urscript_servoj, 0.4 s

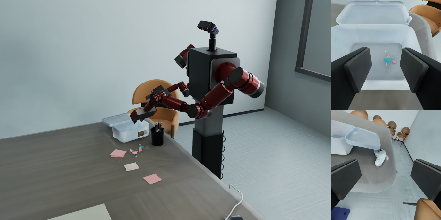R joints 51 -93 77 117 -50 -16 -155, 284 -429 139, 92 0 -38, 11 -96 27, 78. L joints -124 -120 149 -54 -25 50 13, 459 -124 118, 20 -69 -70, -96 -28 1, 41. Camera 939 1740 890, -32 -88 -34, -94 34 0
servoj([0.8901, -1.6191, 1.3414, 2.0450, -0.8705, -0.2706, -2.6993]) # right
rq_move(2) # right
servoj([-2.1557, -2.0872, 2.6004, -0.9346, -0.4330, 0.8656, 0.2240]) # left
rq_move(120) # left

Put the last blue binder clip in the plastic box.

servoj([-2.2980, -1.8203, 2.5719, -1.1972, -0.7241, 1.1435, 0.3847]) # left
